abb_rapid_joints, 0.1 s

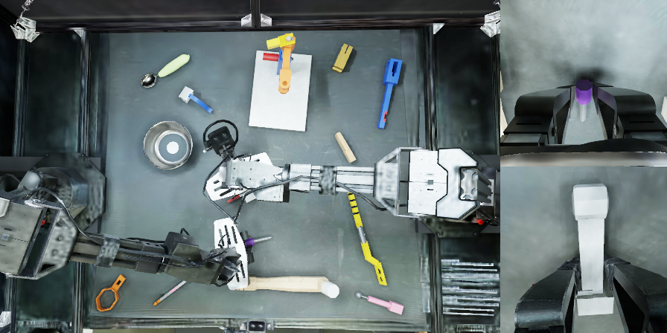R joints -4 37 -13 1 66 59, 31 32 19, -1 0 -100, 44 -90 0, 18. L joints -18 22 13 12 42 139, -118 20 15, 7 -24 -97, 97 23 1, 15. Camera 1 -7 855, 8 2 -100, 0 -100 -2
T_ROB_R: MoveAbsJ [-4.5,36.6,-13.4,0.8,66.1,59.3], vmax, fine, tool0;
T_ROB_R: g_MoveTo 17.8;
T_ROB_L: MoveAbsJ [-18.3,22.5,13.2,11.8,41.7,139.3], vmax, fine, tool0;
T_ROB_L: g_MoveTo 15.1;

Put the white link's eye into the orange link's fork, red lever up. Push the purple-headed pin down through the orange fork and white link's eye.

T_ROB_R: MoveAbsJ [-4.4,36.4,-13.6,0.8,66.4,59.4], vmax, fine, tool0;
T_ROB_R: g_MoveTo 0.5;
T_ROB_L: MoveAbsJ [-18.2,22.2,13.1,11.7,42.0,139.6], vmax, fine, tool0;
T_ROB_L: g_MoveTo 0.0;
